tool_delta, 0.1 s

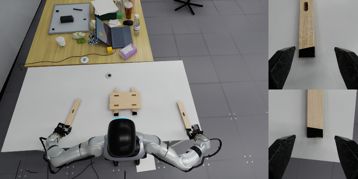R 403 1031 217, -2 82 57, 98 -10 17, 57. L -459 1035 244, 10 71 70, 96 12 -27, 59. Camera 1097, 1 89 46, 100 -1 0

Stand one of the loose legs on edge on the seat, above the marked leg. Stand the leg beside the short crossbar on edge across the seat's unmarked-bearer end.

R500500500500500500501 L490485493502497496501
